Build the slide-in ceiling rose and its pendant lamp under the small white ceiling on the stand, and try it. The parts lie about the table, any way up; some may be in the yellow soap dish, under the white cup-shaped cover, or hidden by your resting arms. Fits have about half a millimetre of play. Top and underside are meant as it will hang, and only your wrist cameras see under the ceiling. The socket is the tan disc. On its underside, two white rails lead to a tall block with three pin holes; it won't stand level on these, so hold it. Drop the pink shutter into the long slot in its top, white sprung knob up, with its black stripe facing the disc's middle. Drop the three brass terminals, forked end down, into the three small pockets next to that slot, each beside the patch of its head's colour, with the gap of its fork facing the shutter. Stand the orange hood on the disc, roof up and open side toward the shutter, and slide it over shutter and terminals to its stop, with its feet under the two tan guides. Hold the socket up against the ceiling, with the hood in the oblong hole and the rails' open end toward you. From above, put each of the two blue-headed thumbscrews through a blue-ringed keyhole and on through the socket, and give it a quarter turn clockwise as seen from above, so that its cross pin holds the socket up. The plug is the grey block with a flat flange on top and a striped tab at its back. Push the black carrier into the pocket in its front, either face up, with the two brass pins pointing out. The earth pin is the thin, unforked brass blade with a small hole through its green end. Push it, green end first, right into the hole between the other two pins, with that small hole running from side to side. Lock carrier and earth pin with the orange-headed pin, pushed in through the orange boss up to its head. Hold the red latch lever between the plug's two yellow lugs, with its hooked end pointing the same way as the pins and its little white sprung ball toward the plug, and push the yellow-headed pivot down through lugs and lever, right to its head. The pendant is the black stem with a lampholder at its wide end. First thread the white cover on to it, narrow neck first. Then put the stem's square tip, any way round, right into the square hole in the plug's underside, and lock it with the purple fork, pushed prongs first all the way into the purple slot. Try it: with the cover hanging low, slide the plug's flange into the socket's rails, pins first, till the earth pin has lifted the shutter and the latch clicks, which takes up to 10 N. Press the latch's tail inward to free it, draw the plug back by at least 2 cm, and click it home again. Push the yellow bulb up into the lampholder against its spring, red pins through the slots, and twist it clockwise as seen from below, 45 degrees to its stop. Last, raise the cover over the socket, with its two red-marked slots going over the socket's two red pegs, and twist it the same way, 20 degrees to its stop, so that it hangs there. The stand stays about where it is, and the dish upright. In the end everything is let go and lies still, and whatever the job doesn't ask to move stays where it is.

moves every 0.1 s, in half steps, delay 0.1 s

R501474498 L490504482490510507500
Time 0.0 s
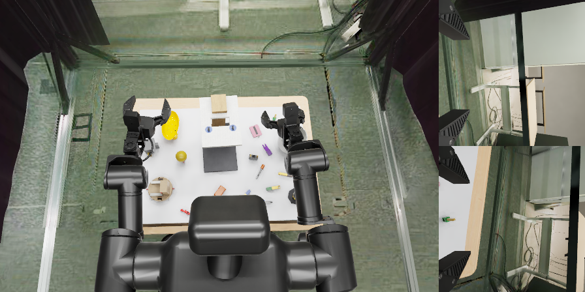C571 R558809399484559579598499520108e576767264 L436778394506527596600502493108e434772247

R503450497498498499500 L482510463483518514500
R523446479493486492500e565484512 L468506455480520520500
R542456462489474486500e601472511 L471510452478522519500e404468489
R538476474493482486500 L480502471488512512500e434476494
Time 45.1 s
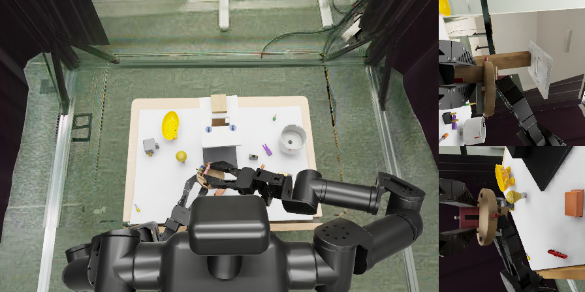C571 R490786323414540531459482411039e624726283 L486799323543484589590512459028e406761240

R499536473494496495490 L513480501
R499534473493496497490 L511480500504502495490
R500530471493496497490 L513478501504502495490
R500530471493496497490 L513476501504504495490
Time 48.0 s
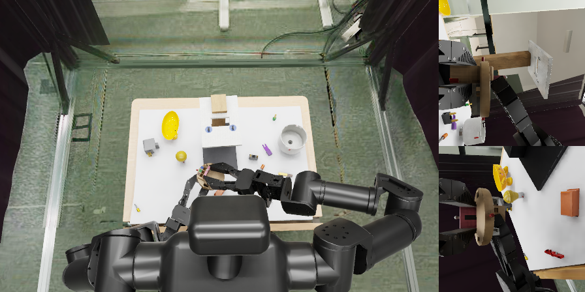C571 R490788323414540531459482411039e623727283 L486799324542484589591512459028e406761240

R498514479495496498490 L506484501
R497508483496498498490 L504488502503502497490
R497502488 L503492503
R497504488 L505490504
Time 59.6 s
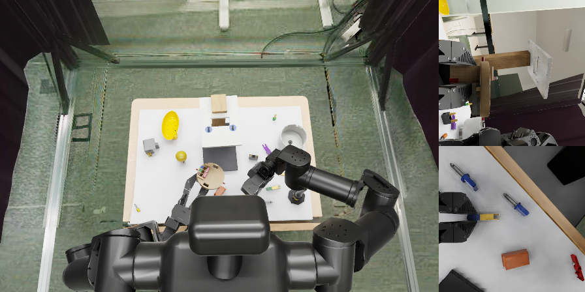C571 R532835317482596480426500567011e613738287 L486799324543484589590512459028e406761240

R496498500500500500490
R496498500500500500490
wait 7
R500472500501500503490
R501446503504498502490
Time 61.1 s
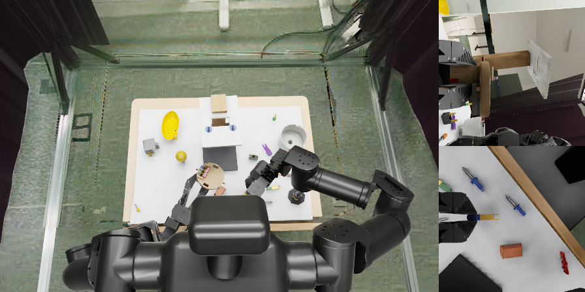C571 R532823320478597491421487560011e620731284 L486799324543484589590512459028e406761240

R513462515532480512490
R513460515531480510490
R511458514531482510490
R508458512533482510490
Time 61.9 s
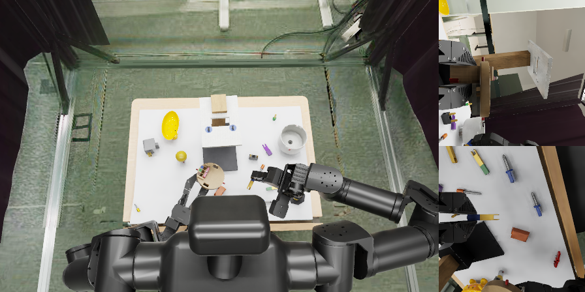C571 R534806326460587527414454520011e633715273 L486799324543484589590512459028e406761240

R499458508532480508490
R496460509532480508490
R492460507531480510490
R493462506532480508490
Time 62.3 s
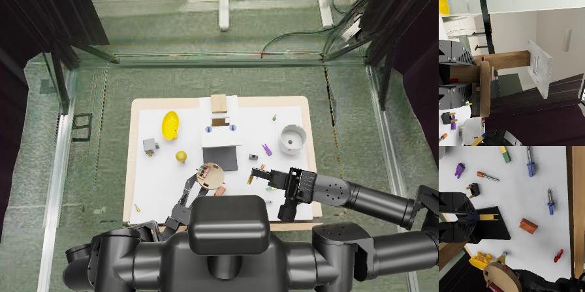C571 R532797329449576540416446495011e636709268 L486799324543484589590512459028e406761240

R489462504530480507490
R486462502530480507490
R480462504532480508490
R477466503530480507490
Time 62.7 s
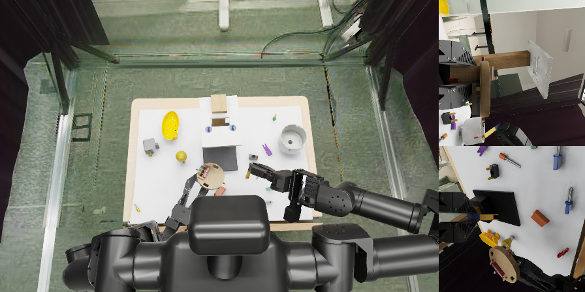C571 R529788330438562548422445469011e637705266 L486799324543484589590512459028e406761240

R471468500530480507490
R469466501532480508490
R461470500529480509490
R456472500529480509490
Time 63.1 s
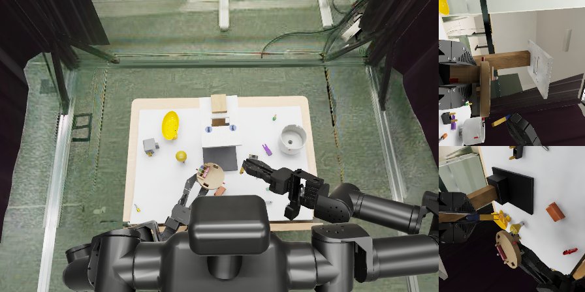C571 R522781331427546550431451446011e637706265 L486799324543484589590512459028e406761240

R450472499532478508490
R445474499532478508490
R439476499529480509490
R435478499529480509490
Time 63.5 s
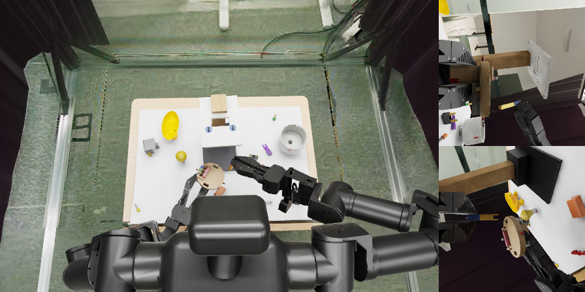C571 R511774331417531547444463426011e635713268 L486799324543484589590512459028e406761240

R459486499517488506490
R462490501515490505490
R458490501518488504490
R454488499517488506490
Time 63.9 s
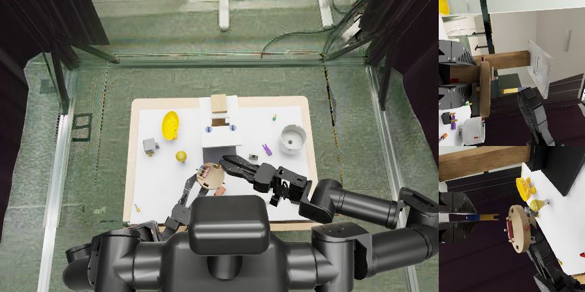C571 R502772330412521542454472416011e631721271 L486799324543484589590512459028e406761240

R466490502514492504490
R475502502510496502490
R481510502506496501490
R487514501
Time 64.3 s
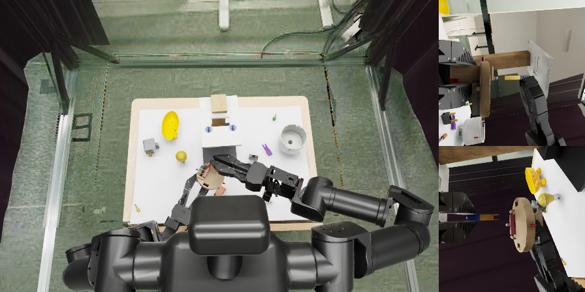C571 R495771329409515538459479411011e628727274 L486799324543484589590512459028e406761240

R490514498502498501490
R490514498
R490514498502498501490
R490512498504498500490
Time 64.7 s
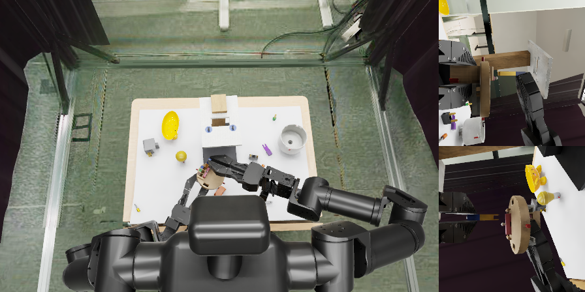C571 R492773329408514537461480410011e626730275 L486799324543484589590512459028e406761240

R494510499
R498508499
R500504500
R502504501
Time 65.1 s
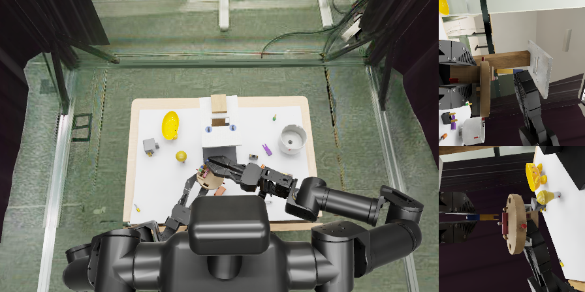C571 R491774329408513537461482410011e625731275 L486799324543484589590512459028e406761240

hold
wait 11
R498504499
R498510499
R498512499498498499490
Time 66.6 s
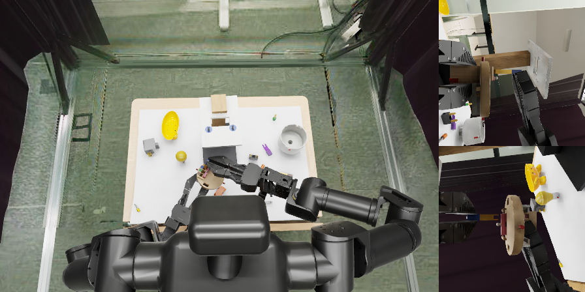C571 R491775329408513537461482410011e624731275 L486799324543484589590512459028e406761240

R501514498
R500512500
R498510499
R497510497
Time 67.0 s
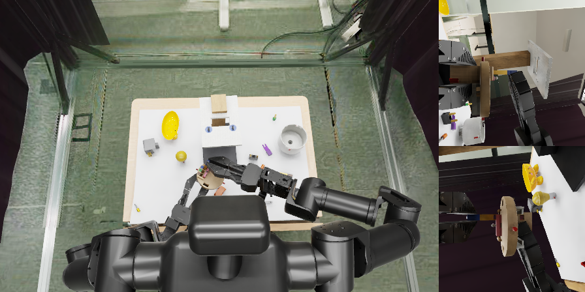C571 R491777329408514536462481410012e624732275 L486799324543484589590512459028e406761240

R497510497
R496510498
R496512498
R497514497
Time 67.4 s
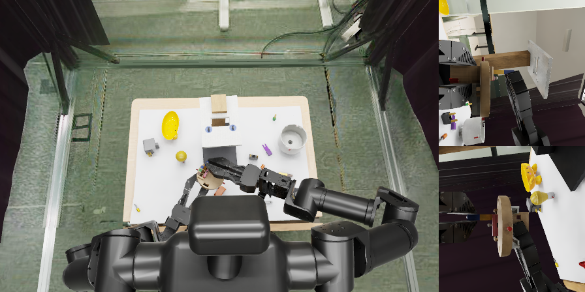C571 R491779329408514536462481410012e623734275 L486799324543484589590512459028e406761240

R497516497
R497516497
R496516498
R498510499
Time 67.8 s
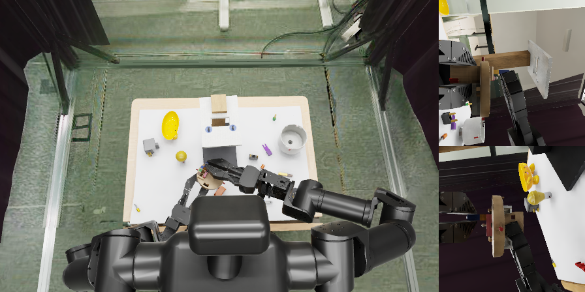C571 R490781328408514536462481409012e622735275 L486799324543484589590512459028e406761240

R498504499
hold
hold
R500502500500500500514
R500502500500500500510
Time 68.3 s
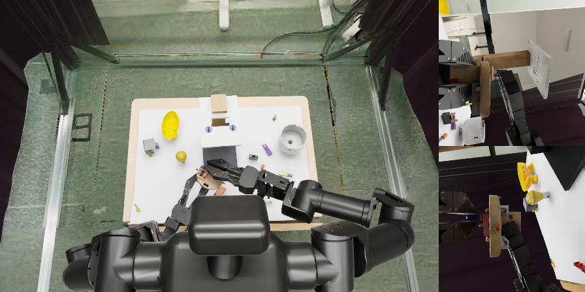C571 R490782328408514536462481409012e622736275 L486799324543484589590512459028e406761240

R501500498500500500508
hold
hold
hold
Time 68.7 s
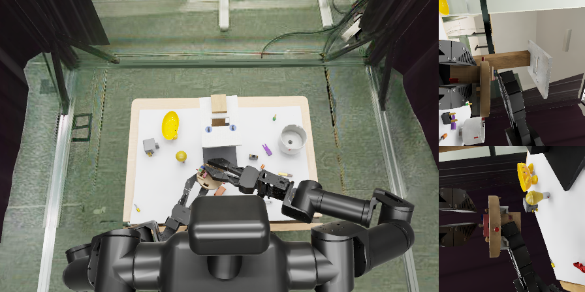C571 R490782328408514536462481410020e622735275 L486799324543484589590512459028e406761240

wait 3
R520486496500500496500
R539470491499498493500
R549482489500494480500
R544500489503490469500
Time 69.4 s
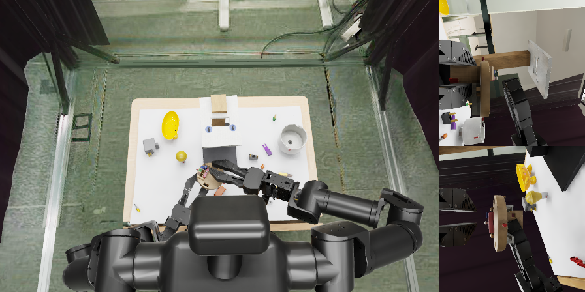C571 R495780326408519534462482409020e626730274 L486799324543484589590512459028e406761240

R539508491503488464500
R535508496503488464500
R534506498504488462500
R534506498504488462500
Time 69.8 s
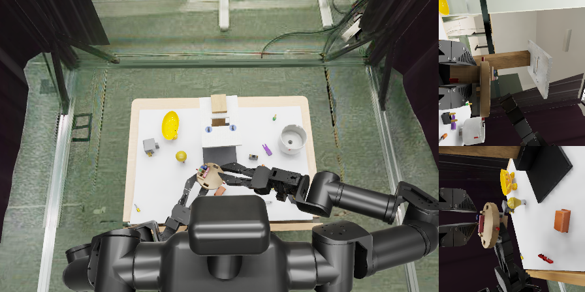C571 R503784323413542527467491406020e631720275 L486799324543484589590512459028e406761240

R533504500503488464500
R532506501503490464500
R533506504505490465500
R531504503505490465500
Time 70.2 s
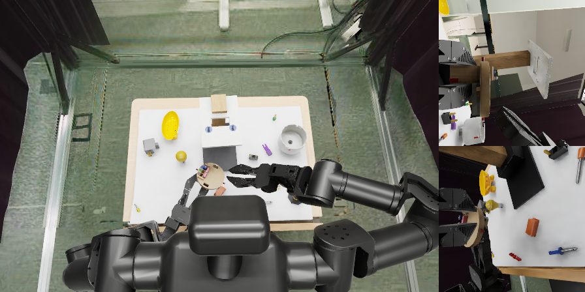C571 R511788321427565521473500404020e630715279 L486799324543484589590512459028e406761240

R531506503503490464500
R531506505503488464500
R532508508503490464500
R532508508501490463500
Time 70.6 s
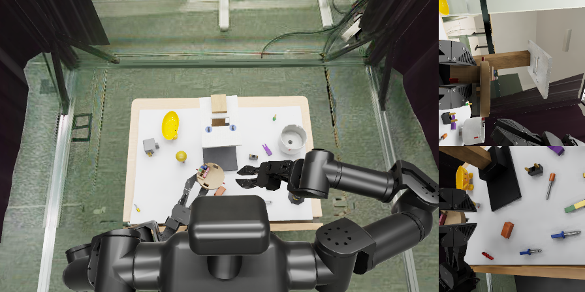C571 R520792320446582516481507402020e625716287 L486799324543484589590512459028e406761240

R532510506501490463500
R535512509503490464500
R536518508501488463500
R539522507499488462500e439480567
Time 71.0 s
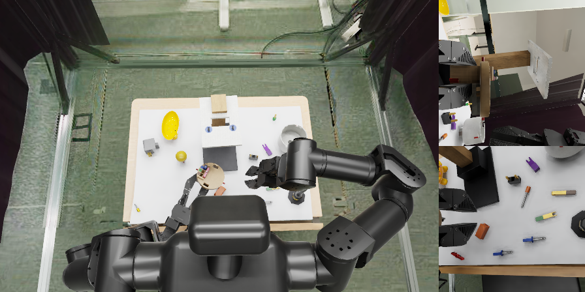C571 R529795320469594513490511401020e615718300 L486799324543484589590512459028e406761240

R542528504497488463500e443450568
R552532511498488462500
R555542510496486465500
R552550506495484472500
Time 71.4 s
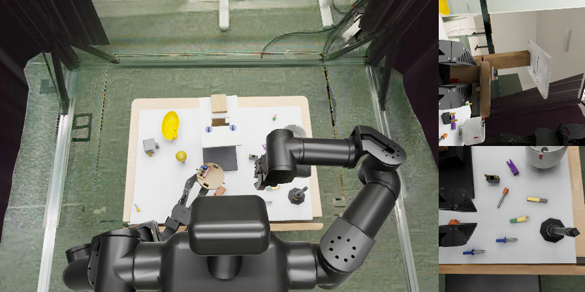C571 R537802320493599509501509400020e604712311 L486799324543484589590512459028e406761240

R545544503495488478500e468464527
R534548498493488490500e485454518
R531552505495486498500
R536550499494488499500
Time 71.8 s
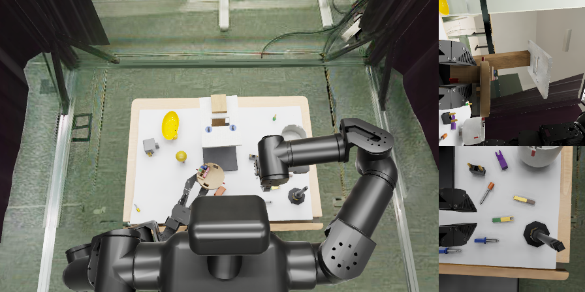C571 R544812321503600505512504401020e600706315 L486799324543484589590512459028e406761240

R528542497494490499500
R518524499496494498500e498484504
R510520502e493490506
R502520505499498502500
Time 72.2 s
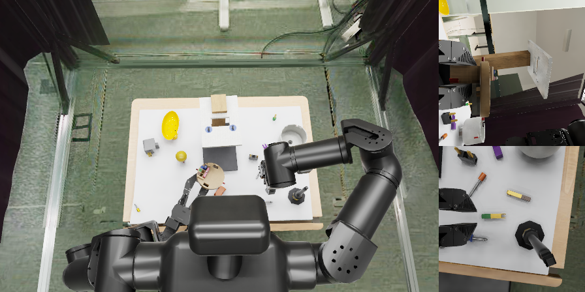C571 R549820320502600501518500402020e601703315 L486799324543484589590512459028e406761240

R503522503
R504518502
R503516503
R500516500
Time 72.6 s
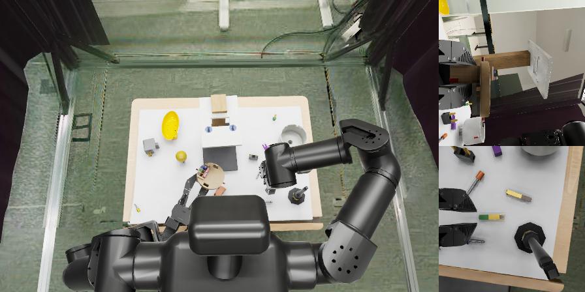C571 R549824320501600500519500402020e600704315 L486799324543484589590512459028e406761240

R500516500499498502500
R500516500
R504510502
R502504501
